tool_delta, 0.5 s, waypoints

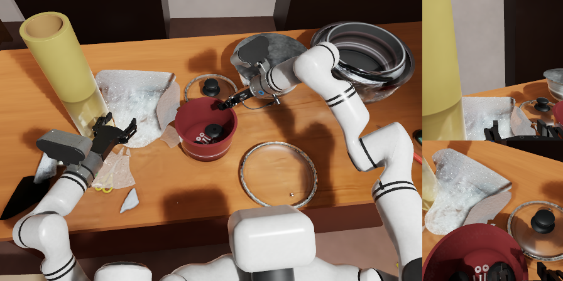R 47 673 581, -49 79 35, 68 10 73, 47. L -232 633 483, 23 25 94, 97 4 -25, 62. Camera 816, 0 83 55, 100 0 0

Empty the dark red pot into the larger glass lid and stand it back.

R479504543500500500494
